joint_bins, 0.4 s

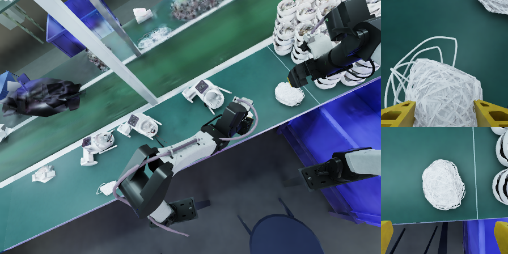R joints -4 77 68 -59 -4 -7, 303 -320 187, 38 6 -92, 6 -100 -3, 93. L joints -57 110 62 3 -7 -7, 285 -87 71, 49 -52 -70, -73 -69 -1, 45. Camera 6 6 719, 43 18 -89, -22 -93 -29

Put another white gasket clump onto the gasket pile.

119 119 142 99 135 140 255 120 168 187 108 123 124 1
